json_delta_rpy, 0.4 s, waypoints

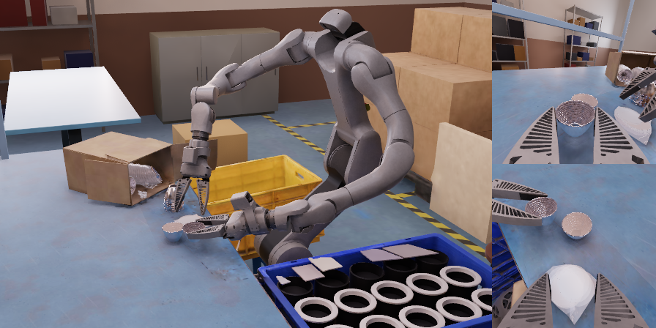R 545 31 50, 28 41 -87, 82 -58 0, 83. L 569 204 65, 78 -57 -26, -57 -82 9, 71. Camera 968 1747 857, -32 -88 -34, -94 34 0

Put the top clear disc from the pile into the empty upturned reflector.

{"right": {"position": {"x": 5.1, "y": 0.5, "z": 4.1}, "rotation": {"roll": 0.4, "pitch": -0.4, "yaw": -0.2}, "grip": 0.70}, "left": {"position": {"x": 1.2, "y": 1.2, "z": -10.3}, "rotation": {"roll": 2.9, "pitch": -2.2, "yaw": -0.1}, "grip": 0.55}}
